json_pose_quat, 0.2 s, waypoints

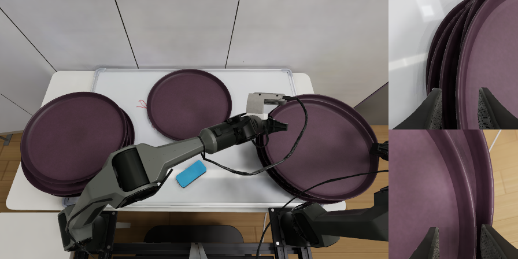R 192 -565 166, 37 1 -93, -23 -97 -11, 30. L 299 -231 157, 42 -53 -74, -33 -85 42, 25. Camera -1 -2 761, 42 -1 -91, -2 -100 0
{"right": {"position": [0.192, -0.565, 0.166], "rotation": [0.031, -0.974, 0.124, -0.188], "gripper": 0.030}, "left": {"position": [0.299, -0.231, 0.157], "rotation": [0.256, 0.926, -0.108, 0.257], "gripper": 0.025}}

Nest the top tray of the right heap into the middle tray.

{"right": {"position": [0.193, -0.570, 0.166], "rotation": [0.027, -0.973, 0.124, -0.192], "gripper": 0.029}, "left": {"position": [0.299, -0.236, 0.159], "rotation": [0.265, 0.921, -0.111, 0.261], "gripper": 0.024}}
